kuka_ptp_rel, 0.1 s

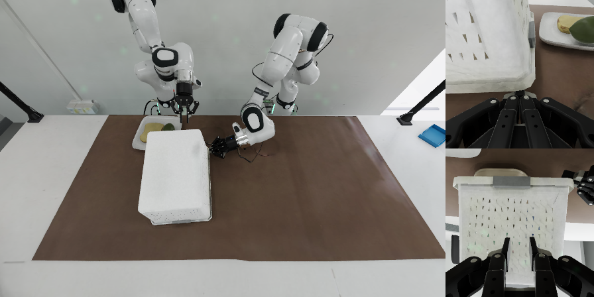R joints 26 -41 2 -165 -82 158 -84, 406 -206 200, 83 1 -56, -4 100 -4, 26. L joints -41 21 -1 -121 -116 136 144, 472 -108 42, 14 -92 -37, -99 -15 1, 1. Camera 992 -38 790, -59 1 -81, 1 100 1

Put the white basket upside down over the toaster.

L: PTP_REL {A1 0.12, A2 0.48, A3 -0.01, A4 0.06, A5 0.02, A6 -0.47, A7 0.32}
L: GRIP(0.1)
